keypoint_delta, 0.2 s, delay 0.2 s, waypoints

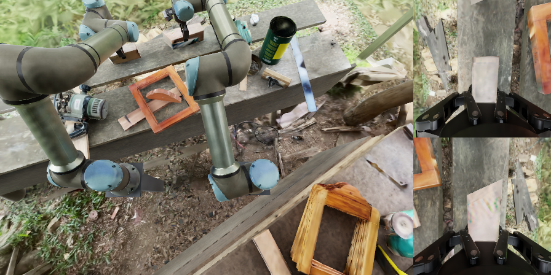R -116 920 862, 0 100 1, -33 0 94, 66. L -448 928 746, 0 100 0, 33 0 -94, 55. Camera 984, 1 96 28, 100 -1 0

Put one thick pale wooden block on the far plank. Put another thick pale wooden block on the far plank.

R500509500508499479492499519 L500508501511500469489500530
